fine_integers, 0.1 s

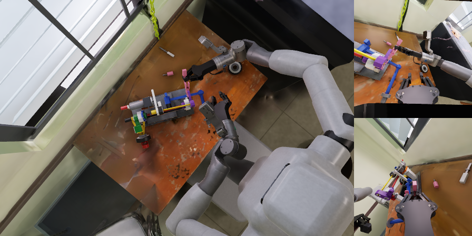R 487 -144 79, 42 91 -4, 65 -33 -69, 7. L 335 -158 140, 61 -56 -56, -25 -81 53, 29. Camera 368 78 1330, 3 -6 -100, -78 -62 1
48654,-14354,7931,-16654,-3183,-9572,661,33464,-15776,13960,23359,-521,9301,2912

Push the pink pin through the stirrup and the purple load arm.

48654,-14354,7931,-16653,-3183,-9572,0,34155,-14960,17625,23232,-1779,9564,2796
